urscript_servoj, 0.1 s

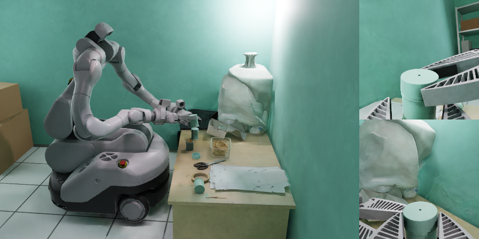R joints -47 -48 -56 -135 21 -20 -29, 468 81 222, 80 56 -20, 59 -77 24, 46. L joints 51 47 33 -75 -48 -41 -49, 484 91 190, 48 -87 7, -87 -49 -8, 68. Camera 584 -1770 887, -9 93 -34, 100 10 0
servoj([-0.8186, -0.8452, -0.9818, -2.3560, 0.3676, -0.3495, -0.5077]) # right
rq_move(157) # right
servoj([0.8855, 0.8179, 0.5715, -1.3016, -0.8302, -0.7201, -0.8503]) # left
rq_move(110) # left

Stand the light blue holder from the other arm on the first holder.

rq_move(184) # right
servoj([0.8841, 0.8182, 0.5758, -1.3144, -0.8150, -0.7066, -0.8323]) # left
rq_move(185) # left
